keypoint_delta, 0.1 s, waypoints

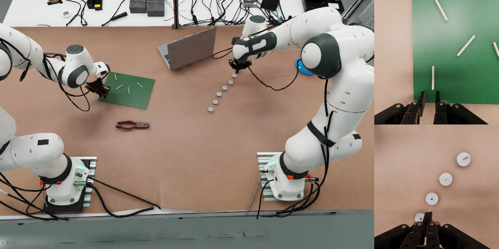R 309 1001 784, -2 100 -2, 100 1 -1, 3. L -458 1042 637, 0 100 -1, 98 0 -18, 21. Camera 1076, 2 91 40, 100 -2 0

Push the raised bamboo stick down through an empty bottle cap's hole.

R500512510508500503499499504 L505506505498500502507501501
